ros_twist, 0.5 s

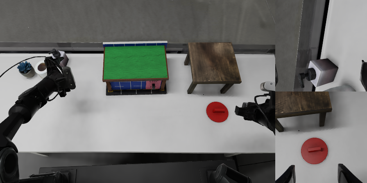R 202 -358 283, 59 -10 -80, -17 -99 0, 44. L 416 289 172, 82 -14 -56, -58 -13 -81, 95. Camera 3 5 849, 42 -1 -91, -2 -100 0

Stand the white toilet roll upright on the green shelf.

right_twist: {linear: {x: 0.000, y: 0.000, z: 0.000}, angular: {x: 0.00, y: 0.00, z: 0.00}}
right_gripper: {position: 0.045}
left_twist: {linear: {x: -0.012, y: 0.082, z: -0.025}, angular: {x: -0.57, y: 0.06, z: 0.40}}
left_gripper: {position: 0.096}
